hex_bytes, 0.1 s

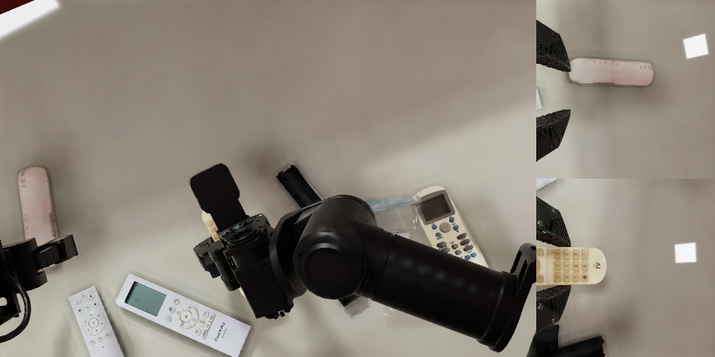R -56 1133 234, -20 91 37, 88 0 47, 44. L -299 1081 202, 5 94 34, 97 -13 23, 46. Camera 1181, 0 96 27, 100 0 0

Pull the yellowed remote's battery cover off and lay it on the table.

81F8057748BF80086AFFF7D089D7D973780C7A684A
